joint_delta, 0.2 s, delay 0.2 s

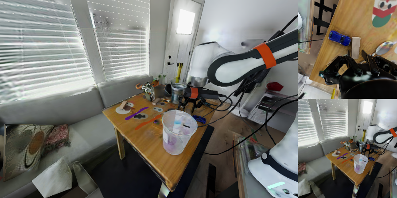R joints -7 -16 8 -142 1 126 71, 438 13 19, -2 0 -100, 93 36 -2, 47. Camera 392 505 371, 47 -70 -54, -83 -56 1

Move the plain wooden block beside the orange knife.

R500495500490499512501499
